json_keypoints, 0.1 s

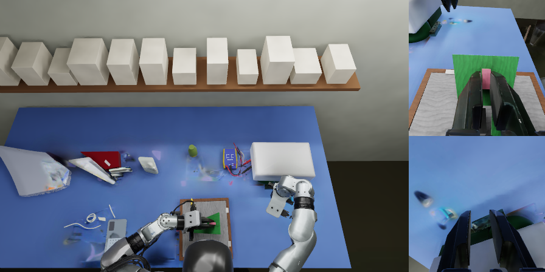R 315 -243 87, -1 -1 -100, 47 88 -1, 19. L 210 2 108, 6 -94 -33, -100 -7 2, 8. Camera 49 15 1095, 46 2 -89, 4 -100 -1
{"right": {"points": [316.5, -241.6, 207.1, 306.1, -260.3, 87.4, 324.5, -225.6, 86.8]}, "left": {"points": [202.8, 115.3, 147.9, 196.0, 1.5, 108.0, 224.0, 3.5, 107.4]}}

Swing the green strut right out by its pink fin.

{"right": {"points": [316.5, -241.7, 207.0, 305.9, -260.5, 87.3, 324.5, -225.6, 86.7]}, "left": {"points": [201.0, 114.6, 150.8, 181.6, -0.4, 113.0, 231.6, 2.3, 112.2]}}
